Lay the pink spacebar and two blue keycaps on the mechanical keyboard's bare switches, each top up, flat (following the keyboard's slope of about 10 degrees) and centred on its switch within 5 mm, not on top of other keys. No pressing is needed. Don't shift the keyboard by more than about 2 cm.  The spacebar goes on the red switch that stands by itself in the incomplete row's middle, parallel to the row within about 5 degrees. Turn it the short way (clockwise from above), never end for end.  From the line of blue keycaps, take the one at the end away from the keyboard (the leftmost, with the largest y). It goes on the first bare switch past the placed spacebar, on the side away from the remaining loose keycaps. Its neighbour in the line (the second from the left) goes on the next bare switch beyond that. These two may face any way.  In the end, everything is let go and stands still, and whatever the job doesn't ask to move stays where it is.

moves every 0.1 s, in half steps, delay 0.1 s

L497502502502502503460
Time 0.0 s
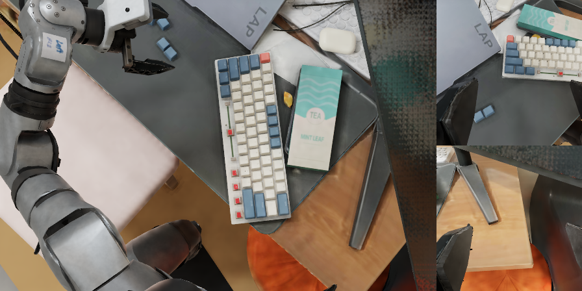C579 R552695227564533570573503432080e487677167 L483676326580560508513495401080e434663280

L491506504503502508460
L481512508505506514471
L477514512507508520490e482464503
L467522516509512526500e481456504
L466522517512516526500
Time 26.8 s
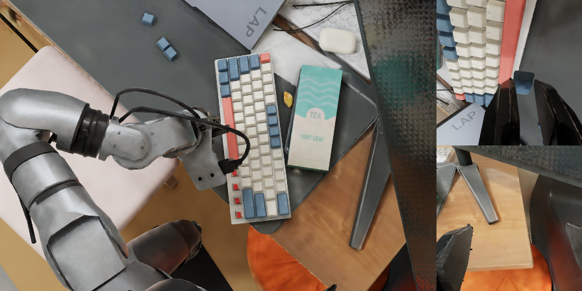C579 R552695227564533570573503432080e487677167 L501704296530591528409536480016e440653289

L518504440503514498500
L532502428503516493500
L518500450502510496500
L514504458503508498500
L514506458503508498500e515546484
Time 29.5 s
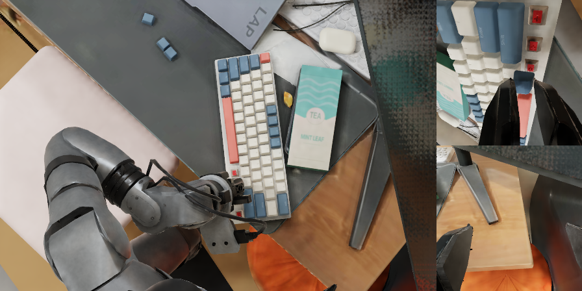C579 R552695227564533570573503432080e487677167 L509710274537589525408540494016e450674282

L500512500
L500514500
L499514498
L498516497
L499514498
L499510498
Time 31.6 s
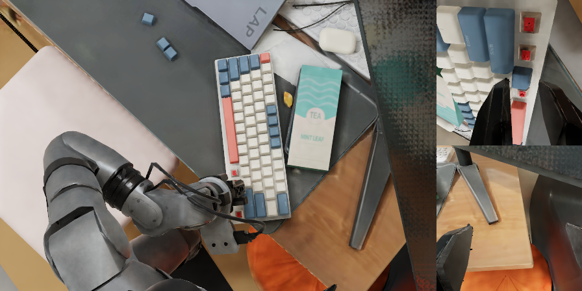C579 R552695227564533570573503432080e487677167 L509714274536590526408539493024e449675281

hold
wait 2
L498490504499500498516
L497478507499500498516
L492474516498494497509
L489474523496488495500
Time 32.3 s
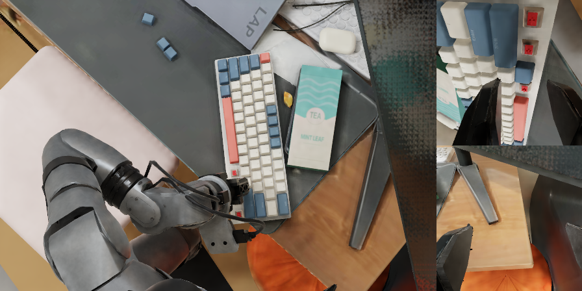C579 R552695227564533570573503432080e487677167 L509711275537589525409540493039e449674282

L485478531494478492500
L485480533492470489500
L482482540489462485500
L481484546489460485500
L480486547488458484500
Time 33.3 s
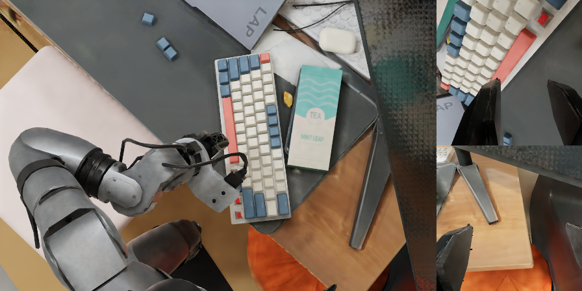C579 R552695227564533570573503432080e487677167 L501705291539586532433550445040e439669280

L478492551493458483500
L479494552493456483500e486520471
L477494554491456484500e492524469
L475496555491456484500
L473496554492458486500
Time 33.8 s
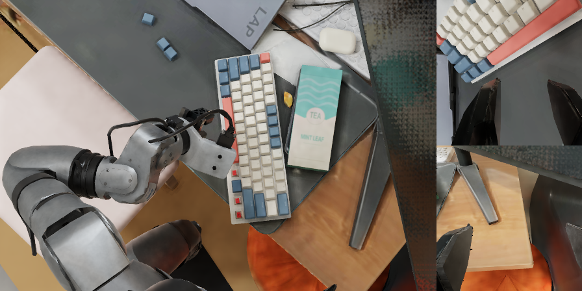C579 R552695227564533570573503432080e487677167 L496704302538584538465552422040e436673275

L472498553491458487500
L470498554491456487500
L472500553489456485500
L470502551489456485500
L469500550489456485500
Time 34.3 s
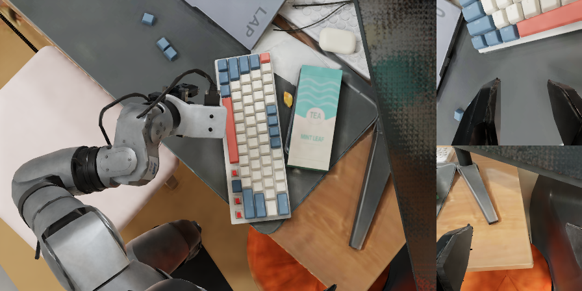C579 R552695227564533570573503432080e487677167 L491704312536583543494548412040e438676272

L468500551491456487500
L469502550489456485500
L469504550489456485500
L468502548489456485500
L468502548488456487500
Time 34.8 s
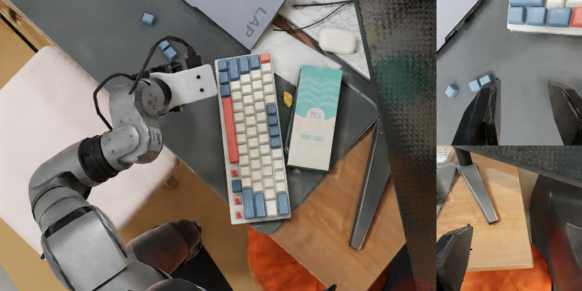C579 R552695227564533570573503432080e487677167 L486704322532583547527539412040e443679272

L468504548488456487500e534510510
L468506548487456485500e537510510
L464506549491454487500
L462502550491456487500
L464504546489456488500
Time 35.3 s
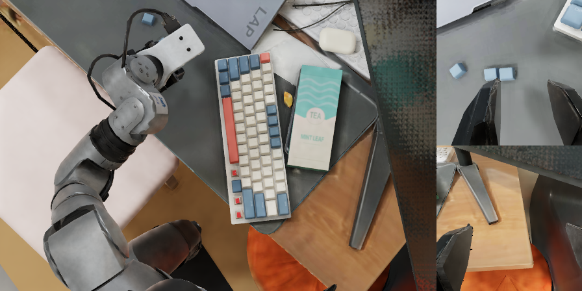C579 R552695227564533570573503432080e487677167 L480705332527583548558526423040e450681275

L465506547488456487500
L468506545488456487500
L467506546489456485500
L467508543488458487500
L466508545488458487500
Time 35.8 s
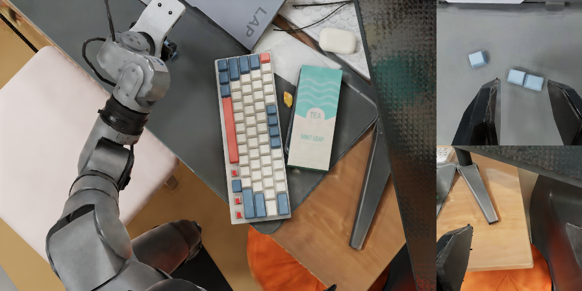C579 R552695227564533570573503432080e487677167 L474707342520585549584511447040e460678281

L470510544488460487500e550472531
L471510541492466489500e546470529
L469512535494472495500
L474512526494482499500
L482506523498492501500
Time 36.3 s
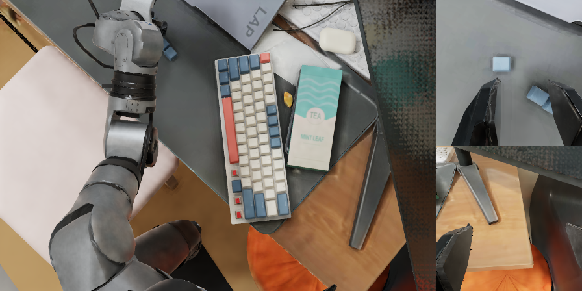C579 R552695227564533570573503432080e487677167 L469710349516587546595499470040e468673286

L488504521
L492504520
L495502521
L495500521
L496498522
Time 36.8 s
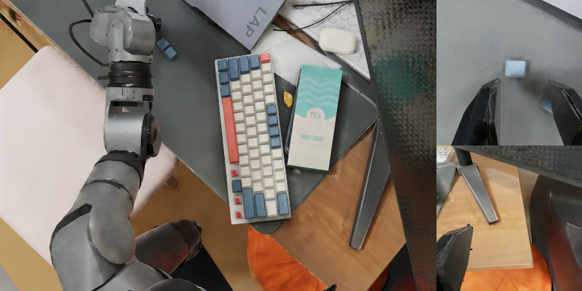C579 R552695227564533570573503432080e487677167 L466713351514588545596499471040e468671288

L497496520
L499492513
L500490510
L500488510
L500488510
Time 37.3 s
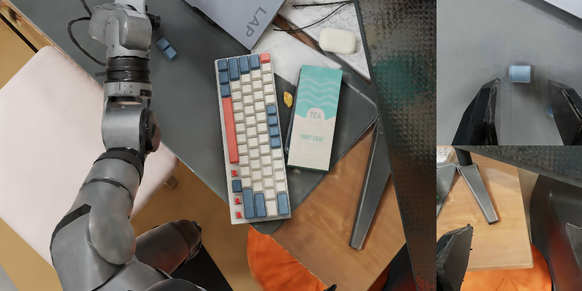C579 R552695227564533570573503432080e487677167 L466714353515588545596499471040e468670289

L500488510
L500488510
L500488510
L500488510
L500488510
L500488510
L500490507
L502490506
L502490506
L500492507
L502492506
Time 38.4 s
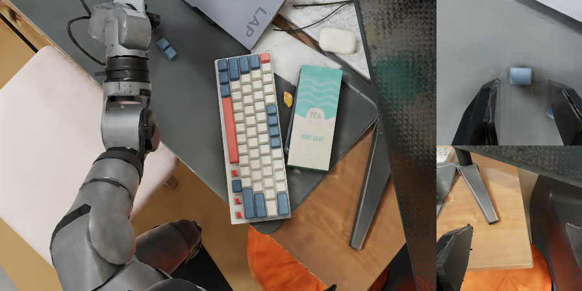C579 R552695227564533570573503432080e487677167 L466714353515587546596499471040e468669289

L502492506
L500492507
L500492507
L502492506
L500490507
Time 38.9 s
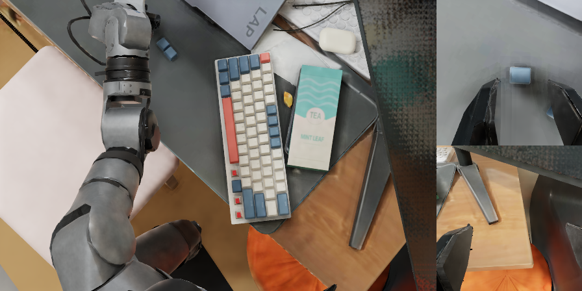C579 R552695227564533570573503432080e487677167 L466714353515588546596499471040e468669289

L500490507
L502492506
L501492504
L502492506
L502492506
L501494504
L502500506
L503508510503506500500
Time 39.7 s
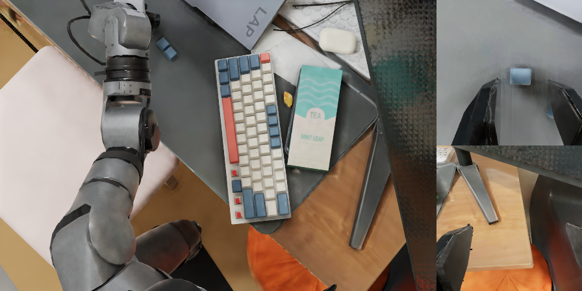C579 R552695227564533570573503432080e487677167 L466714353514588546596499471040e468669289

L503504510504506499500
L503504510504506499500
L501506509
L500510507
L500508507
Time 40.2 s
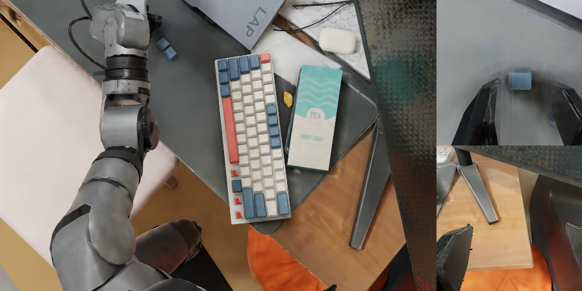C579 R552695227564533570573503432080e487677167 L466717354516587547595500468040e467669289

L499508506
L500502507
L502500506
L500496507
L500496507
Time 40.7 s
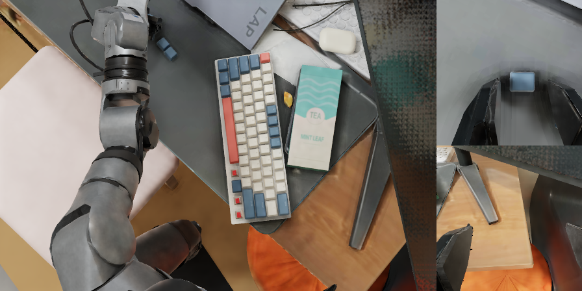C579 R552695227564533570573503432080e487677167 L466719354516587546595500468040e467669289

L501494504
L501494504
L501494504
L500496503
L501496504
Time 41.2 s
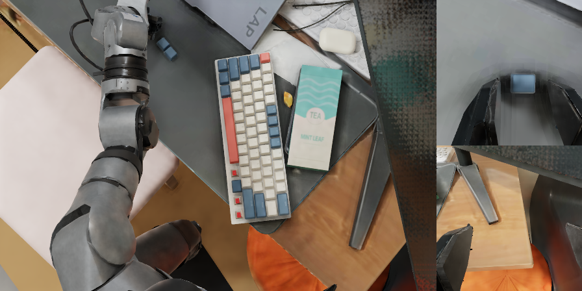C579 R552695227564533570573503432080e487677167 L466719355516587547595500468040e467669290

L501496504
L501496504
L501494504
L500494503
L501496502
L500494503
hold
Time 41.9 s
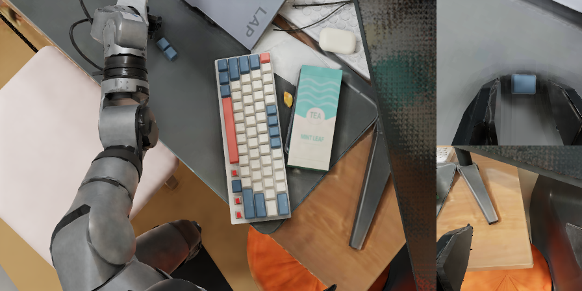C579 R552695227564533570573503432080e487677167 L466718355516587547595500468040e467669290

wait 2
L501498502501502502494
L501498502501502502494
L498498501500502500488
L498500501500502500488
L500500500500502500488
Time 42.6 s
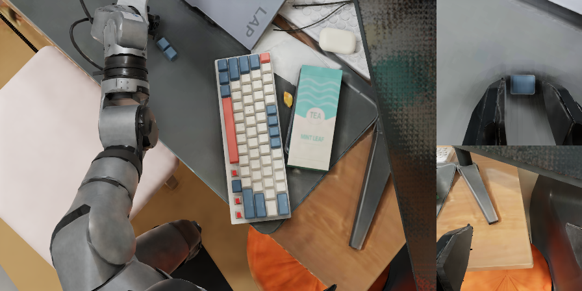C579 R552695227564533570573503432080e487677167 L467718355516587547595500468028e467669290

L500498503503500500488
L498496504503500500488
L500498503502500499489
L500500500500500500494
L500500500500500500494
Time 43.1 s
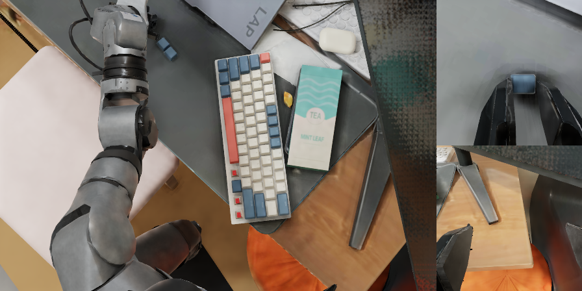C579 R552695227564533570573503432080e487677167 L467718355517587547595500467020e467669290

L498500501500500500494
L498500501500500500504
hold
L500496503
L500496503
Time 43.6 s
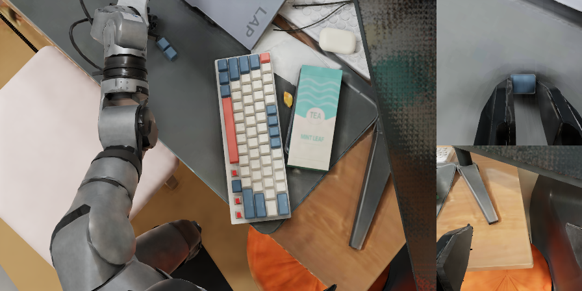C579 R552695227564533570573503432080e487677167 L466718355517587547594500467020e467669289

L500496503
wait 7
L502488499
L502478496
L508468484501506502500
L514470468498512501500
L524468451500522500500
L531466441503530498500
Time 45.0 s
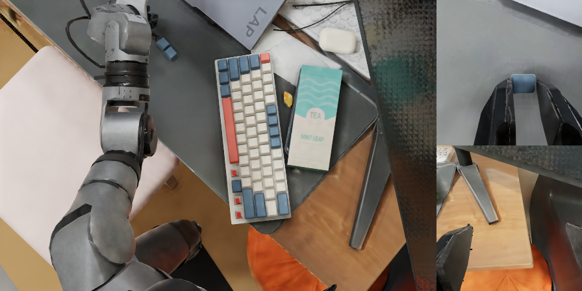C579 R552695227564533570573503432080e487677167 L468712352520586547593499463020e466672287

L541472431505534496500
L544474428505534496500
L536482444502526496500
L533486444502526496500
L535492435502528496500
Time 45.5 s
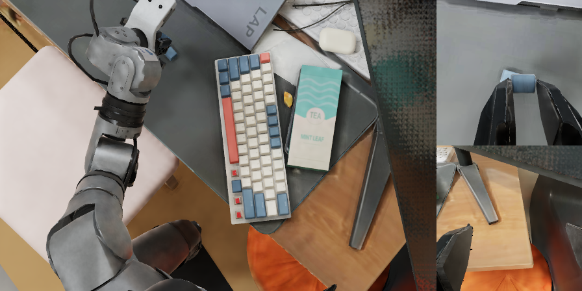C579 R552695227564533570573503432080e487677167 L476706339532584543581499441020e459680279

L528494443502524496500
L529494442504524495500
L530496436502526496500
L523498444500522497500
L526498444502524496500
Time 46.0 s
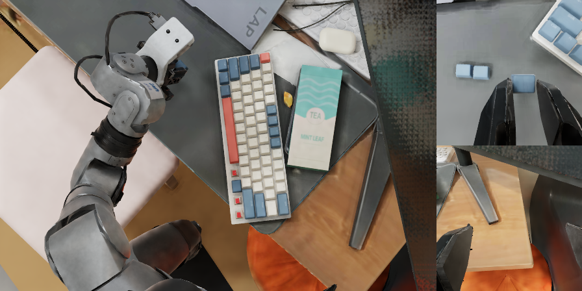C579 R552695227564533570573503432080e487677167 L485705326544582536565499424020e454683273

L529502434502526496500
L523502444502522496500e472502481
L523498446503522498500e471498484
L531500433499528496500
L526502444499522496500
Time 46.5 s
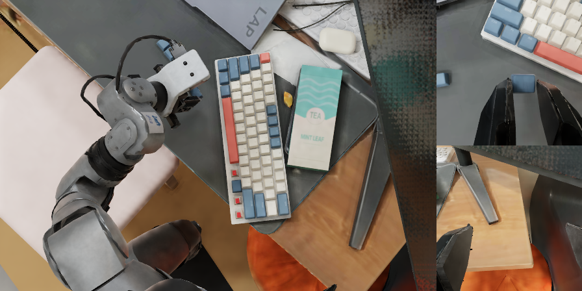C579 R552695227564533570573503432080e487677167 L493704311553580527546500411021e449684269

L525504442500522497500
L527506438500526497500
L521506448503522498500
L523506446503522498500
L525506442503524498500
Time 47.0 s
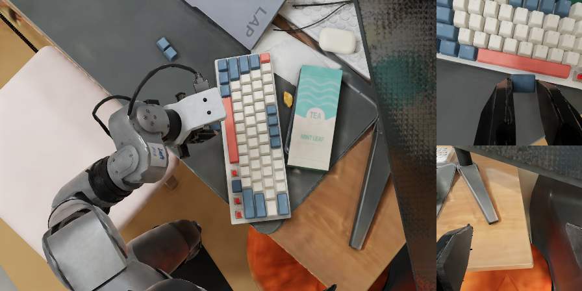C579 R552695227564533570573503432080e487677167 L500704299560579517528500404021e448685265

L521506448502522499500
L517510455502516499500
L513512463502512499500
L513512466502510499500
L510510476502506499500
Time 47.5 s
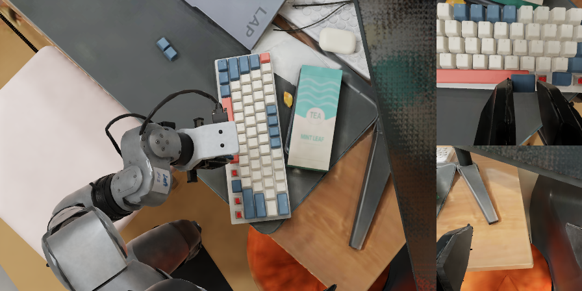C579 R552695227564533570573503432080e487677167 L506705288563577508511501401021e448687261

L502508486
L500510490
L500512493
L500516490
L499516491
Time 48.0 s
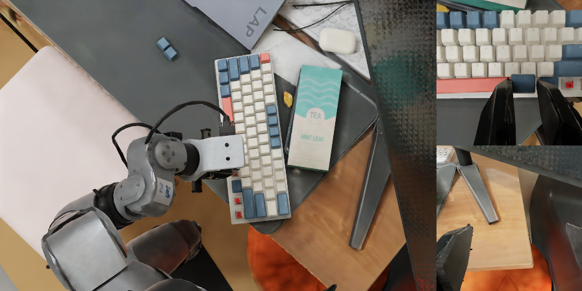C579 R552695227564533570573503432080e487677167 L508706284564576506507502400021e449688258

L499518491
L500516493
L496514495
L494510499
L493508500
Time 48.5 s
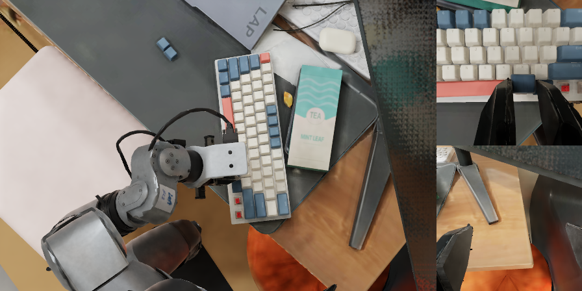C579 R552695227564533570573503432080e487677167 L509708282564576506507502400021e449688255

L493508500
L492506503
L492506503
L492506503
L492506503
L492506503
L494506502
L496504501
L497504500
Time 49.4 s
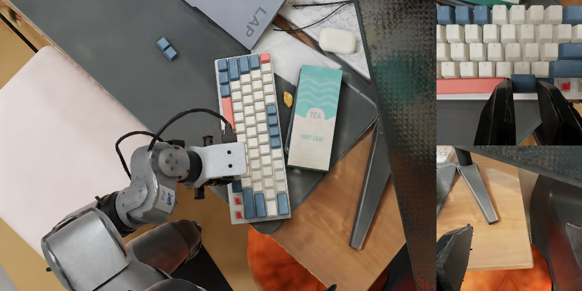C579 R552695227564533570573503432080e487677167 L509709282564577507508502400021e449688254

hold
hold
hold
hold
hold
hold
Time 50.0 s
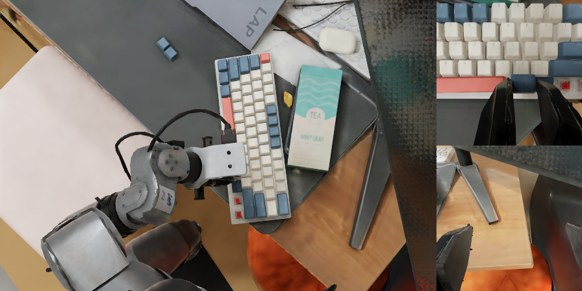C579 R552695227564533570573503432080e487677167 L508709282564577507509501400021e449688254

hold
L500506503
L500512503
L500512500
L502510499
L503510498
L503508498
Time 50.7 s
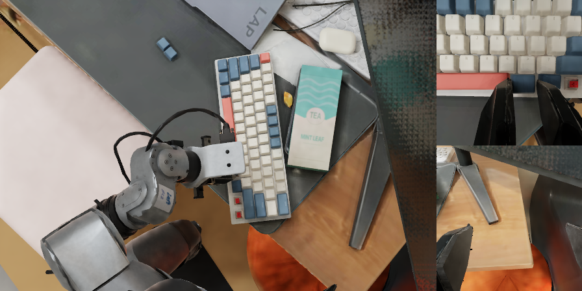C579 R552695227564533570573503432080e487677167 L508711283563577508510502401021e449689252

L503506498
L503504498
L502502496e507502493
L502500496
hold
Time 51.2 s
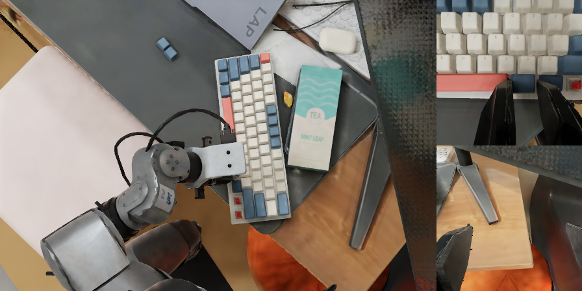C579 R552695227564533570573503432080e487677167 L508713283563577508510502401021e449689250

hold
hold
hold
L500500497498502501514
L502500499498500501508
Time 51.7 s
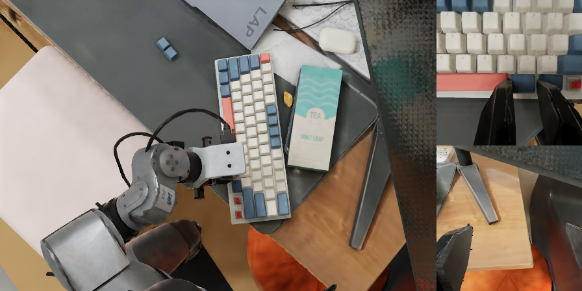C579 R552695227564533570573503432080e487677167 L508713283563577507509501400024e449689250

L500500500
hold
hold
hold
hold
hold
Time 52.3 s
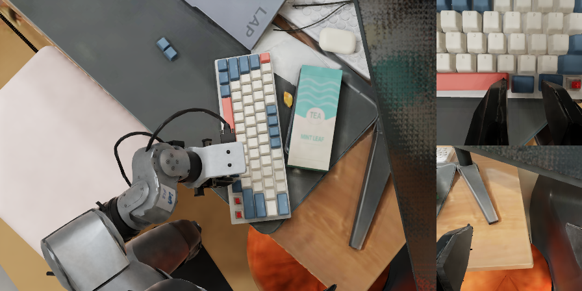C579 R552695227564533570573503432080e487677167 L508713283563578507510501401029e450689251

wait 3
L500488500
L501480502500500497500
L500470507501500492500
L499466508501500484500
L499452526503500473500
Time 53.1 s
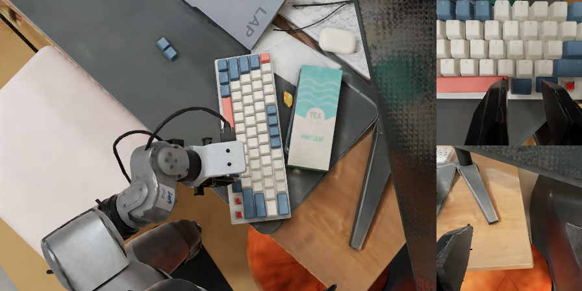C579 R552695227564533570573503432080e487677167 L508708284566575507510501400029e450689252

L499444536503500463500
L497452537504500468500
L495466531502500476500
L496486518501500487500
L500494507500500493500
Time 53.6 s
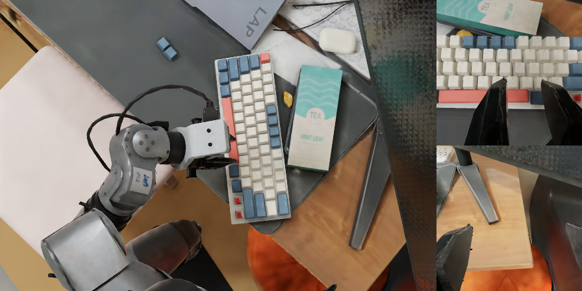C579 R552695227564533570573503432080e487677167 L508700290579561509510502401029e450689250

hold
hold
hold
hold
hold
hold
